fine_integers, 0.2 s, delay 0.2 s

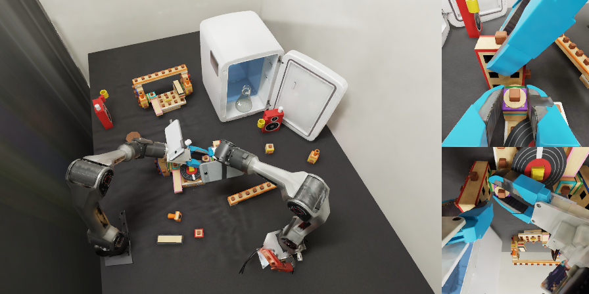R 346 -67 106, 49 7 -87, -15 99 0, 41. L 319 -20 69, 13 -86 -50, -99 -14 -1, 29. Camera -191 -45 1030, 51 -3 -86, -3 -100 1
34588,-6677,10555,-1947,26159,464,4125,31911,-1990,6903,17074,-14893,9981,2883

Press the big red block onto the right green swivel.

34366,-2967,11580,-1991,25827,1902,0,31627,-2615,7559,16768,-14780,9994,0
